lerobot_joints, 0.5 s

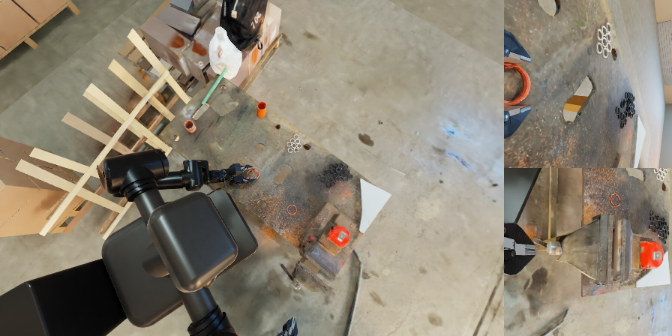R joints 110 -24 -66 -149 -51 16 21, 127 -414 235, 56 19 -80, 32 -95 0, 0. L joints 37 21 -15 -117 8 15 3, 310 143 33, 81 -29 -50, -34 -94 0, 47. Camera 205 -24 1034, 12 19 -98, 85 -52 0
{"right_j1.pos": 110.4, "right_j2.pos": -23.9, "right_j3.pos": -66.5, "right_j4.pos": -149.3, "right_j5.pos": -51.5, "right_j6.pos": 16.0, "right_j7.pos": 20.7, "right_grip.pos": 0, "left_j1.pos": 37.0, "left_j2.pos": 21.3, "left_j3.pos": -15.3, "left_j4.pos": -117.3, "left_j5.pos": 8.2, "left_j6.pos": 15.2, "left_j7.pos": 3.1, "left_grip.pos": 44}

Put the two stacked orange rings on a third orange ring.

{"right_j1.pos": 110.4, "right_j2.pos": -23.9, "right_j3.pos": -66.5, "right_j4.pos": -149.3, "right_j5.pos": -51.5, "right_j6.pos": 16.0, "right_j7.pos": 20.7, "right_grip.pos": 0, "left_j1.pos": 34.8, "left_j2.pos": 22.0, "left_j3.pos": -16.7, "left_j4.pos": -115.9, "left_j5.pos": 9.5, "left_j6.pos": 15.6, "left_j7.pos": 4.2, "left_grip.pos": 3}
